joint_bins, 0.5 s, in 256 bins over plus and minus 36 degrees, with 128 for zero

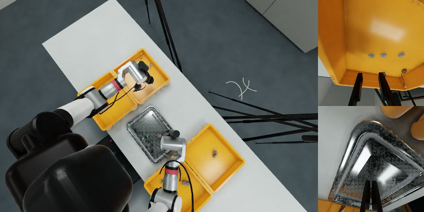R joints -45 -24 33 -88 -39 89 17, 302 -74 55, 0 0 -100, -86 -51 0, 3. L joints -49 26 5 -67 17 75 -113, 471 320 83, 7 3 -100, -34 94 0, 31. Camera 301 -21 1019, 12 14 -98, 78 -63 0

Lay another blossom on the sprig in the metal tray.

128 128 128 128 128 128 128 0 123 125 125 157 127 103 132 164
